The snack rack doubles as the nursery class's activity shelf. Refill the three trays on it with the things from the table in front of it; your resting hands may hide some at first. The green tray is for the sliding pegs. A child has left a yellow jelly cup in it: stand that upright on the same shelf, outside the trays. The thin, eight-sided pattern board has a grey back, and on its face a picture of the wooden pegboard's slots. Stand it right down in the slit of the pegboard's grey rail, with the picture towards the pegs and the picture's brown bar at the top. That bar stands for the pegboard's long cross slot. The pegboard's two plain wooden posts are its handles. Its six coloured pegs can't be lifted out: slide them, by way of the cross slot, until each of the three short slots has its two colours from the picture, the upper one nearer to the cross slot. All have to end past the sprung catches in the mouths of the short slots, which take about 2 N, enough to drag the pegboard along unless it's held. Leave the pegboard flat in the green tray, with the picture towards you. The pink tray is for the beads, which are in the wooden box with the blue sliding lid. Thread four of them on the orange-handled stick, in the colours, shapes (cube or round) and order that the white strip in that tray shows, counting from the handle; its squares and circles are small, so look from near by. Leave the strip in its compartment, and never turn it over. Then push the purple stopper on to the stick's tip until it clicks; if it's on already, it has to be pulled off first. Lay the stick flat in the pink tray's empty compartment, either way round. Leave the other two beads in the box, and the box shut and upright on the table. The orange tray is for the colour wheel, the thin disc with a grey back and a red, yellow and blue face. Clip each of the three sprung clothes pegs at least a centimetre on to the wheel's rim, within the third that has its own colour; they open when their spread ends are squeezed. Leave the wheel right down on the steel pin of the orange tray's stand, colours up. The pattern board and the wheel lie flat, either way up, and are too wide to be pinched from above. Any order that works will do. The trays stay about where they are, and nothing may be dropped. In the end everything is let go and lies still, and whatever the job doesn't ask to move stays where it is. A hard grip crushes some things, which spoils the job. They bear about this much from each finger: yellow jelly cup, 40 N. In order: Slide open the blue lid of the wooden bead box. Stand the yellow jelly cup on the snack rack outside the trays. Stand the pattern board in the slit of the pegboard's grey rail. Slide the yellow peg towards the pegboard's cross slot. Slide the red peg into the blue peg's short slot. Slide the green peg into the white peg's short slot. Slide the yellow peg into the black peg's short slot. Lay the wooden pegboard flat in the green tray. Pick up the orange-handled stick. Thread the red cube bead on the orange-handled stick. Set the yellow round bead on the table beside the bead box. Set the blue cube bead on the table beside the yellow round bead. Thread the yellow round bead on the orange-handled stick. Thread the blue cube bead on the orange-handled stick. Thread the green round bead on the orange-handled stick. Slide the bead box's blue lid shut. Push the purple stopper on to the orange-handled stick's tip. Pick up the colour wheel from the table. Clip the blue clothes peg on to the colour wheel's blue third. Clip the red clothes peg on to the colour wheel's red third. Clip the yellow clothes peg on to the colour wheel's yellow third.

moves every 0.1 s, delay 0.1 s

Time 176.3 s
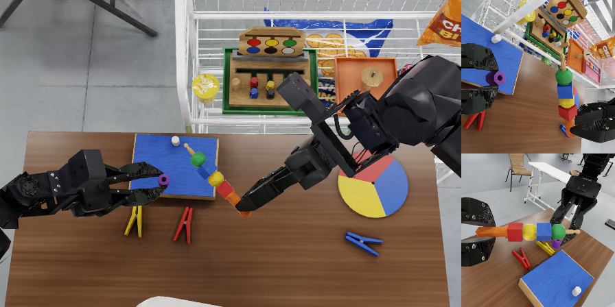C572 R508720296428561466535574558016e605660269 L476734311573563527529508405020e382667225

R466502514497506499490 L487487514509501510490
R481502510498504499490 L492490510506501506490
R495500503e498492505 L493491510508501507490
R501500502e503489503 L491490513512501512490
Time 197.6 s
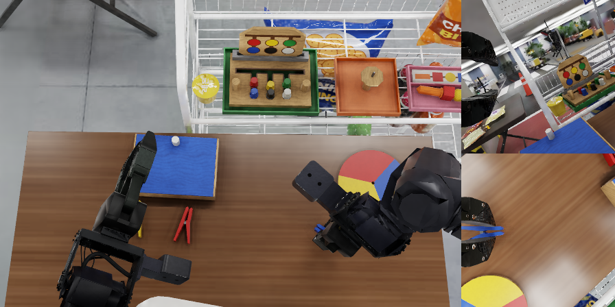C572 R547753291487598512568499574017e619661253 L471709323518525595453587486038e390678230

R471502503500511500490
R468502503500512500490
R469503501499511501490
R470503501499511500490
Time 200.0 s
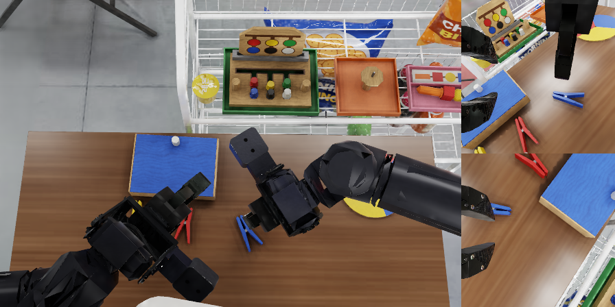C572 R522751301490599513581501558039e601664269 L493728305531582548435555448046e393672245

R532497524501484499506 L520509490484506501500
R531498522500485500500 L520510490484506502500
R531498522500485499500 L520510490484506502500
R531497522501484499500 L521510489484507501500
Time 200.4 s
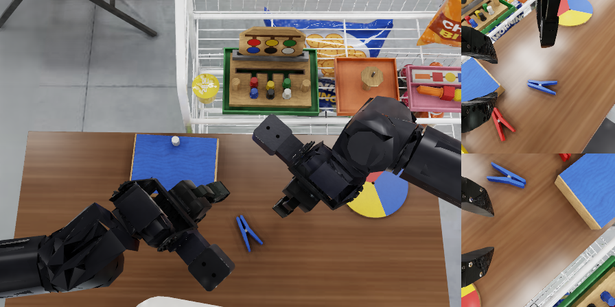C572 R536751309488599509564501577049e604658270 L500734299531592523429538442046e400673253

R529496521501484500500 L520511489484506501500
R529497519500483499500 L521512488483506502500e527509517
R529498517500483499500e512471500 L521512487483506502500
R519498510500490499500 L515506493491503500500
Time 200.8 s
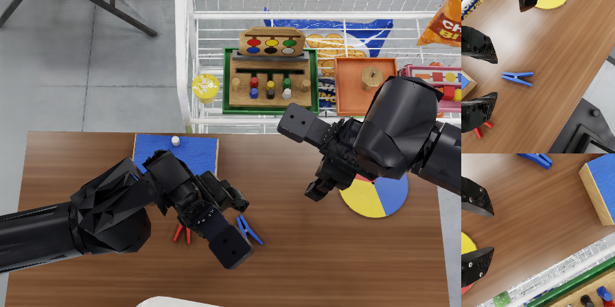C572 R548751317486599506544501590049e608652270 L507739293528596496422520441046e410675260

R520499509500492498500 L512505494493503500500
R518500511500490500500 L513507492490504501500
R521500511501492499500 L513507492490504501500
R515500507500495499500 L510505494494503500500
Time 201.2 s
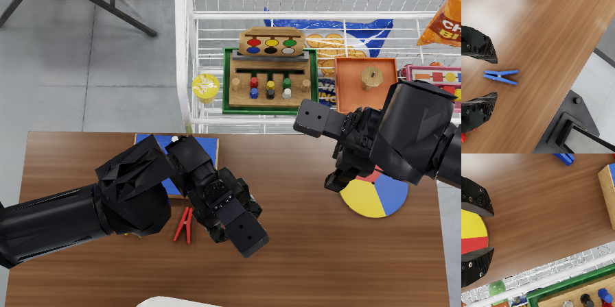C572 R555750321486599504530500595049e611645269 L512742290526595481419511443046e417677264

R507499503 L508505495494502501500
R503499502 L508505494494502501500
L509504494495502500500
L507503494495502500500
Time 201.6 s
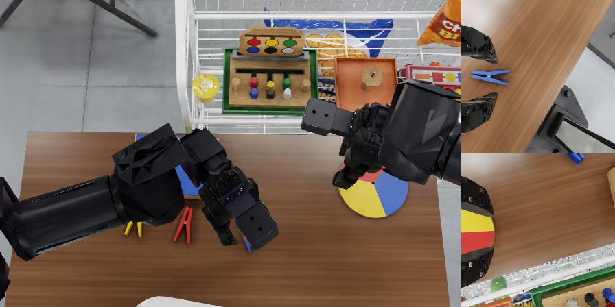C572 R558750322486599503527500596049e611644269 L515744288525593472417505444046e422678266

L506503495496502500500e509496507
L507503496496502501500e509495508
L506503497496502501500
L505502497497502500500
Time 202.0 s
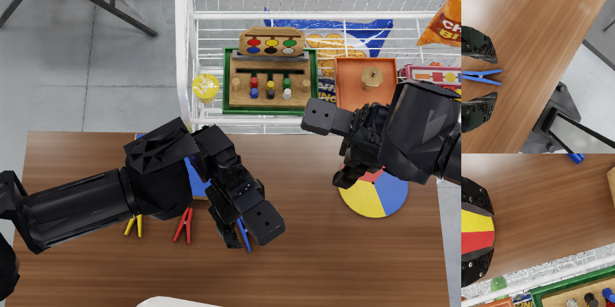C572 R558750322486599503527500596049e611644269 L517746286523591466416501446046e426677268

L502501498
L502500498
L502500498
L501500499
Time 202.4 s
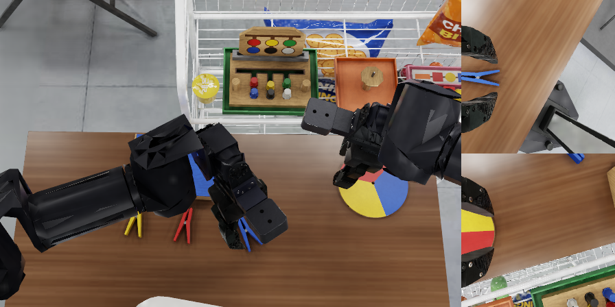C572 R558750322486599503527500596049e611644269 L518746285522591464415500447046e427677268

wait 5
R501512500
R501524500
R501532497
R500532497
R502520497
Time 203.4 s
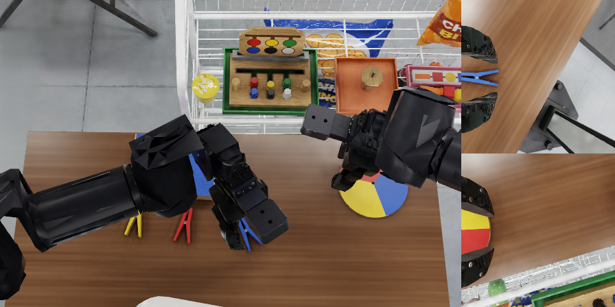C572 R558759323486599504527500596049e610647269 L518746285522591464415500447046e427677269

R503509497
R512502497
R523502493
R528502491
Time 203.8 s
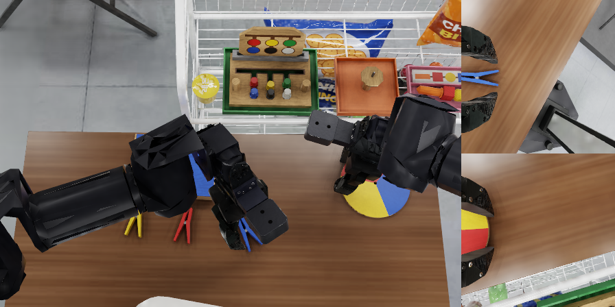C572 R562763322486599504527500596049e611649268 L518746285522591464415500447046e427677269

R526501492
R526501492
R527501491e516500482
R526501491e516500482
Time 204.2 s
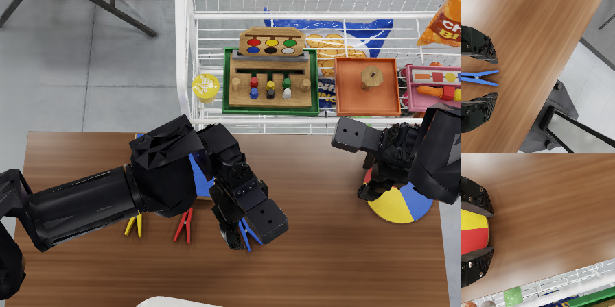C572 R573763319487599504527500596049e618647262 L518746285522591464415500447046e427677269

R524501491
R524500492
R526501492
R515501495
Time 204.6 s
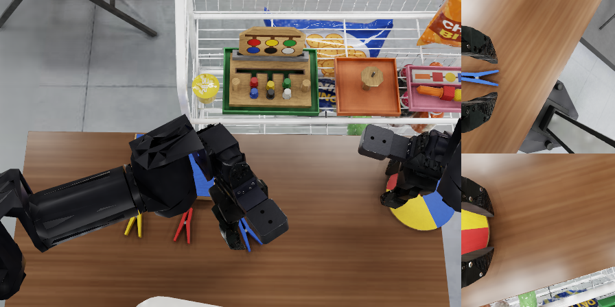C572 R584763315486599504527500596049e623646255 L518746285522591464415500447046e427677269

R505500498
R503484497504498500481
R505467496508496500481
R509469494514495501485
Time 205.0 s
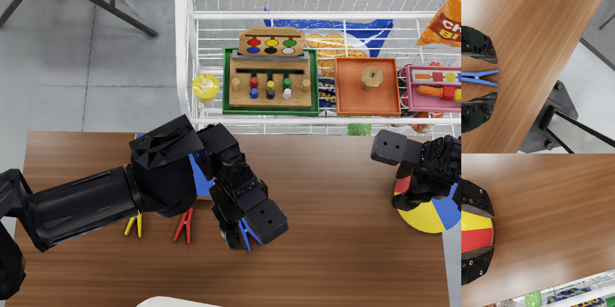C572 R588759314487599507525496597041e627644249 L518746285522591464415500447046e427677269

R512479491517493502493
R517488484516493502500
R516489486517493502500
R516490484517493501500
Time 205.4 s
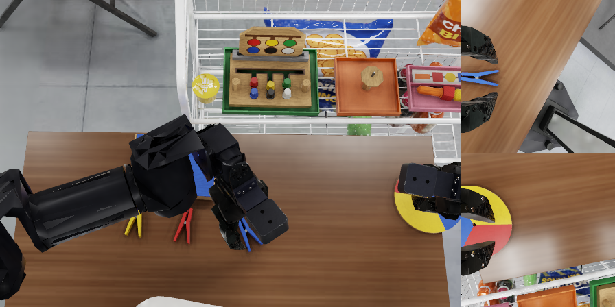C572 R595749312484594531516472595030e635639229 L518746285522591464415500447046e427677269

R516490484517493501500
R516491485516493502500
R518491485516494501500
R520492486516494501500
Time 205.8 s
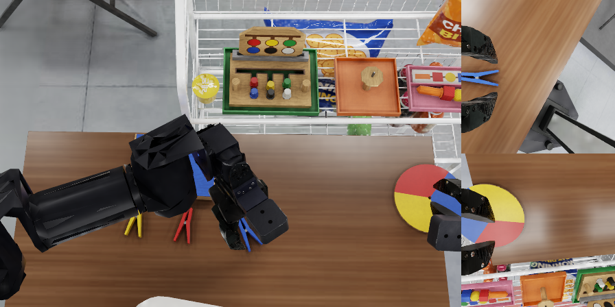C572 R601744307479582553506447585030e637636209 L518746285522591464415500447046e427677269

R519494486516494501500e499487482
R521496487516494501500e499489491
R520498485516493501500
R522501486516494501500
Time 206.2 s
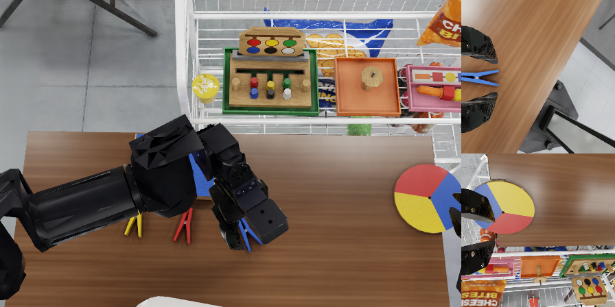C572 R608739303471565570499426567030e636632202 L518746285522591464415500447046e427677269

R521504486516494501500
R518509488516494501500
R516514488515494500500
R513526489514493500500
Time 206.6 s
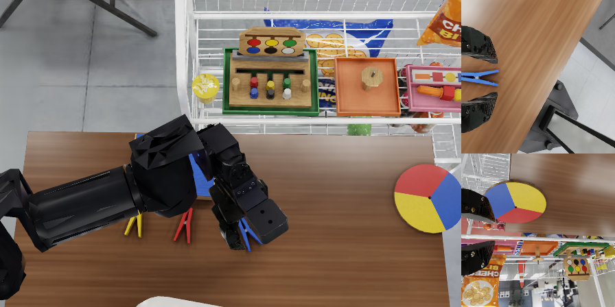C572 R616739299463543582494411545030e636636207 L518746285522591464415500447046e427677269

R509532491513493501500
R506529492508495500500
R505525492504496499500
R504521494505497500500
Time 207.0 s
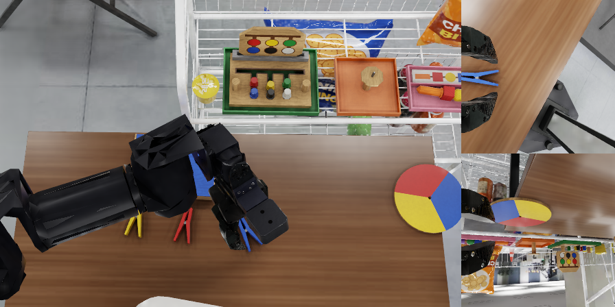C572 R619748297456527586493404527030e635647224 L518746285522591464415500447046e427677269

R501518496504497500500
R500517495503498499500e491522508
R502512497503499500500
R501510497502499501500
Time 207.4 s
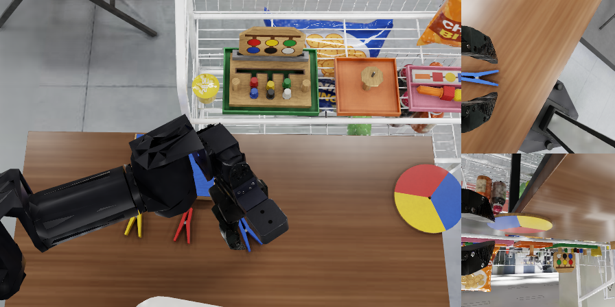C572 R620754296453522586492402520030e631657231 L518746285522591464415500447046e427677269

R500509499502498500500
R500508499503498500500
R500508499
R500507498501499500500e496512496
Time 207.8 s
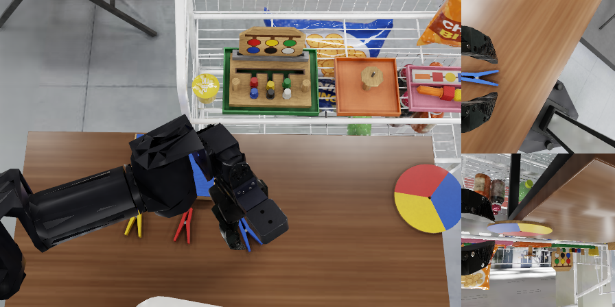C572 R620757296451518585492402516030e628664233 L518746285522591464415500447046e427677269

R499503499e499507494
hold
hold
hold
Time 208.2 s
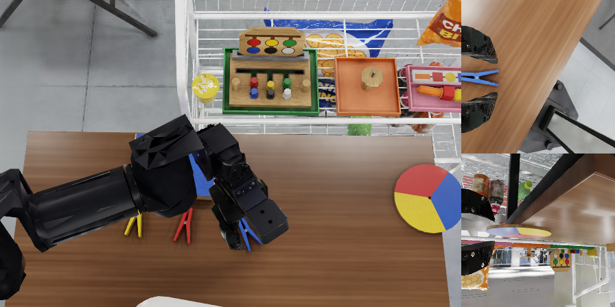C572 R620759295451518585491402515030e627666232 L518746285522591464415500447046e427677268

hold
R494502508 L500510500
R488504517 L500521500500501500500
R483503523 L499531499
R483503523 L500536499
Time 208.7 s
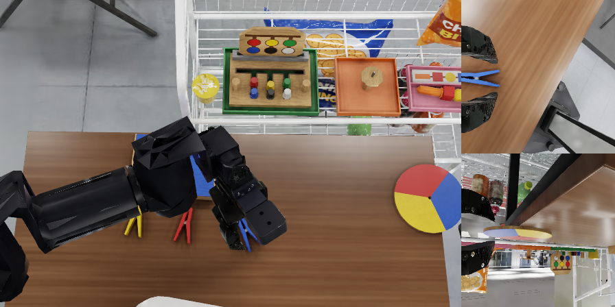C572 R618760299451519585491402516030e626667233 L518752286522591464415500448046e429678268

R489502515 L500524498
R494500508 L500510498
R497500505e501502495 L501503500
R497500504501501500470e501502495 L500503500500500500460
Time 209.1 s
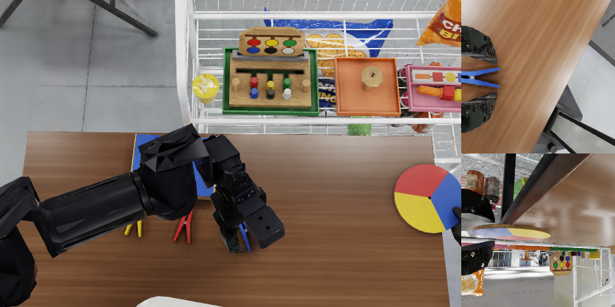C572 R614761304450518585491402516030e625668235 L518759285522590464415500448046e431681267

R501499502501501501470 L500502499500500500460
R499500500500500501479 L500501500500500500463
R499503499499500499493 L500501500500500500481
R499503499499500499493 L500501500500500500484
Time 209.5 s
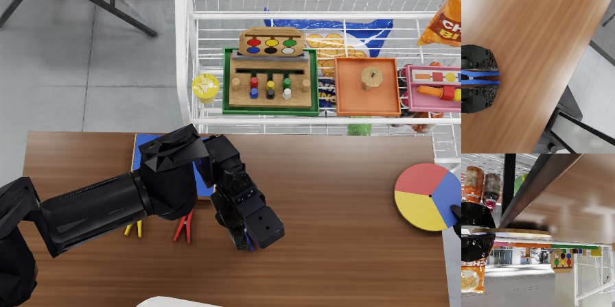C572 R614760305451516586492401514007e625668234 L518760285522590463414500448017e431681267

R498503499499500500493 L500501500500500500484
R499503499 L500501500500500500484
R499488500
R499473501500501499493
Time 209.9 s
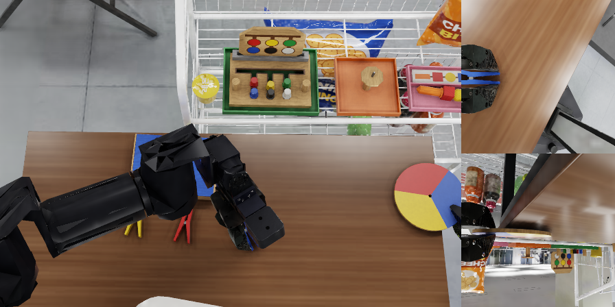C572 R614759305451517586492401515007e626666233 L518760285522590463414500448017e431681267

R500469502
R487471510503505499494
R477474518504509497494
R471473518505510499494
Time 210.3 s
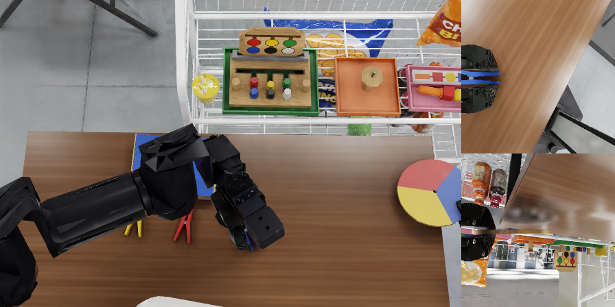C572 R613751307457520588487402516006e632655228 L518760285522590463414500448017e431681267

R471476518505510498494
R470480519505511497494
R469480518505510497494
R467481515505508497494 L501487500
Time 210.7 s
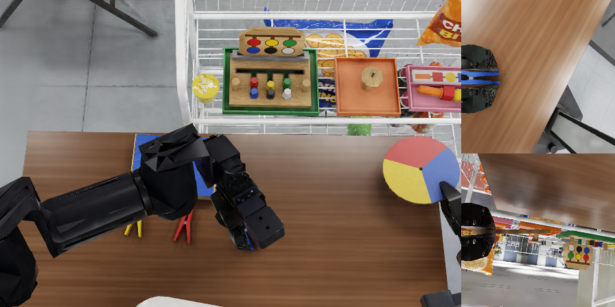C572 R603744314473517595483402513006e634651226 L518760285522590463414500448017e431680267

R466480515507507496494 L502473501499499499490
R464480514507507496494 L502465503499498498490
R463479508509503495494e491520509 L505465507496495497490
R463479504511498494494e491521506 L510464508493493494490
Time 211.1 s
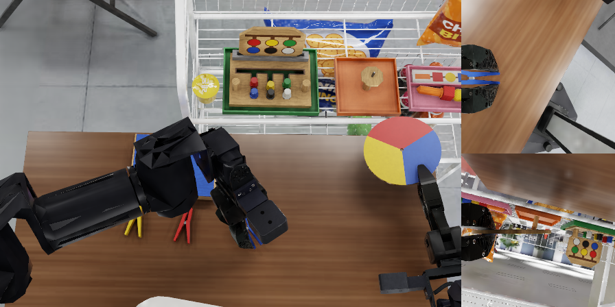C572 R591737320485511598475403507006e631656231 L519750285524589461416499446017e429679268

R469484500509498495494 L512467509493493494490
R471484498510496495494 L512467508492492494490e499490507
R472483496511494494494 L514466509491491493490e499490507
R479488495509494494494 L510471510493493494490
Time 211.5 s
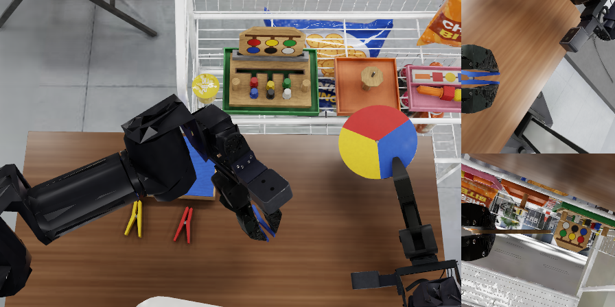C572 R579730321481498598466406492006e628663234 L524737287536581454422499437017e429676270

R481489494508493494494 L511471509493493494490
R480487493510492493494 L514467508491492493490
R483489494509493495494 L512471508492493494490
R484490493508492495494 L512471507492492494490
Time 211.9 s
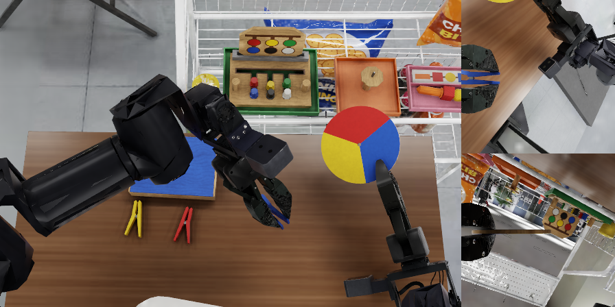C572 R570726318471489595459412477006e626666236 L529725291548572450430497429017e430675271

R483488492510490494494 L514467507490491493490
R486490494508492495494 L512472507492493494490e500495504
R487491493508492495494 L513473508492493494490e500495503
R484489491510490494494 L514469509491491493490
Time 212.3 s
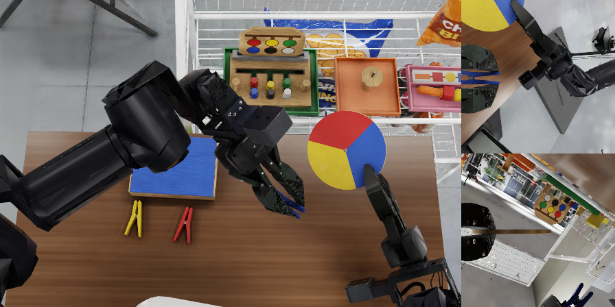C572 R564722315458482589456418463006e625667237 L534714293560560447438492422017e431674272

R488491493508492495494 L511475507493493494490
R487491492508491495494e501499498 L512475506492493493490
R483488489510489493494e501498499 L516470508490490492490
R492494493506493495494 L511477507493493494490
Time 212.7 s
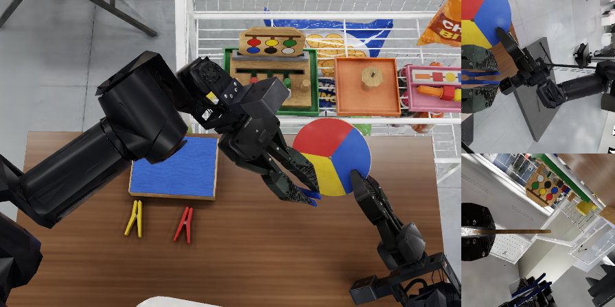C572 R557719312444476580455428447006e624667238 L540703297571548448448487416017e432675272

R490492493507492495494 L511476506492493493490
R484488489510488493494 L516471509489490492490
R490492493507493495494 L511479505493494494490
R490492493507493495494 L511478505493494494490
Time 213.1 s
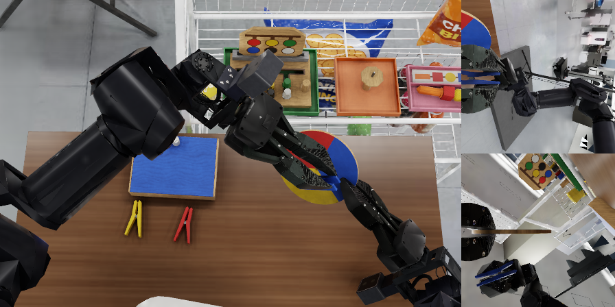C572 R552716308433474569457438435006e625665239 L545694300581535452457480412017e433677271

R483489488510489494494 L514474508490491492490e501502499
R489492494507492496494 L510479505493494494490e499500500
R490493495506493496494e502498499 L507484504494495496490
R488492492507492496494e502497498 L509481507493493494490
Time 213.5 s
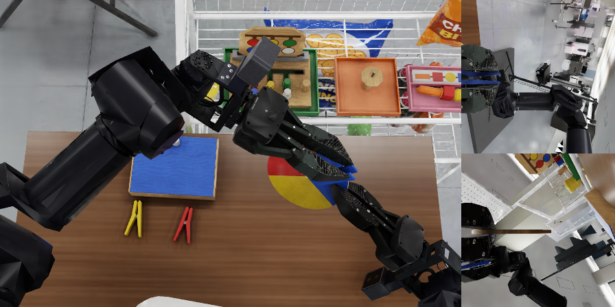C572 R547713304423473558461447424006e624664241 L550686302588523458464472411017e434678270

R492492494507494496494 L509481504493494494490
R493494495505495497494 L506487502495496496490
R494494496505495497494 L501493501497498497490e495499499
R494494496504495497494 L498499500498499498490e491498499
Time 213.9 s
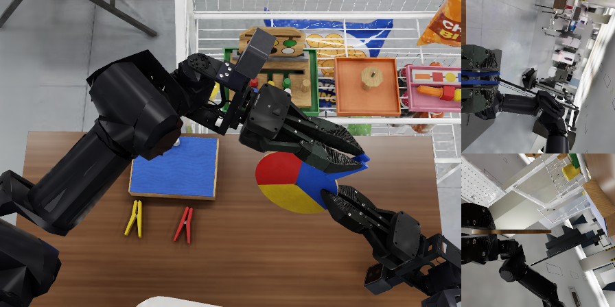C572 R543711302417474549465456417006e625663241 L553680304592514463469467411017e435680268

R495494497504496498494 L495503501499498499490
R495495496504496498494 L496501500
R495495496504496498494 L496501499499499499490
R494494497503496498494 L497500500499499498490
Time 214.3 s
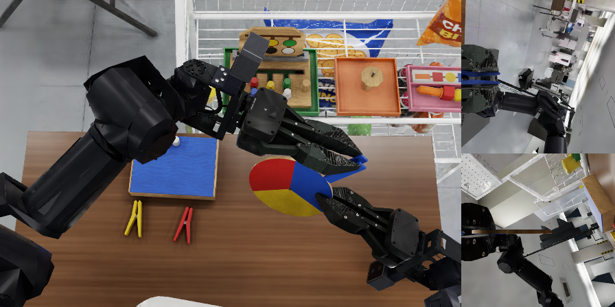C572 R540710300413475543469461414006e625662242 L552682304593512465471465411017e433681268

R495495497503497498494 L497501501
R498496498502498499494e502500496 L497500500e494497500
R500497499 L498499500e494496501
R501498501 L498499501
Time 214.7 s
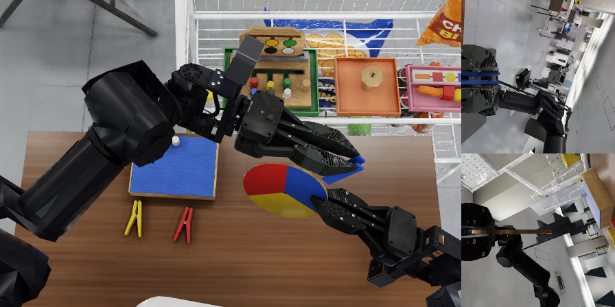C572 R539709299411476539471464412006e626661242 L552682304593510465471465411017e432681267

R500498500 L499498501
L499498501
R500498499 L499498500
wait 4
L496502501500499501490
L492505502501499501490
L491508502
